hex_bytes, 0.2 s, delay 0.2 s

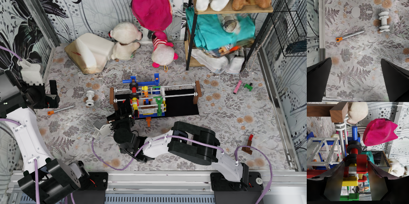R -137 809 440, -26 1 97, -1 -100 1, 41. L -436 727 429, -4 69 73, 100 7 0, 88. Camera 963, -3 87 49, 100 3 0

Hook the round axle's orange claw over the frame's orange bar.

8077FB73780E8147F889D72E76B9DD6A661DB02389
